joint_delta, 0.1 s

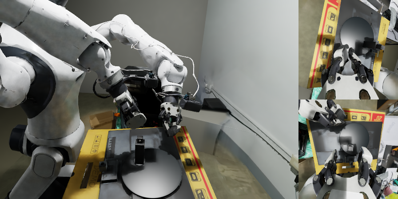R joints -99 63 121 -134 74 43 15, 375 -183 313, 52 -7 -85, 12 -98 15, 66. L joints 153 96 -131 -57 -54 -34 -29, 480 -150 236, -4 -68 -73, -88 -32 34, 0. Camera 430 -667 639, -4 89 -45, 100 5 0

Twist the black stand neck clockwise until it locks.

R508506494500503494501501 L497499496500498500502500
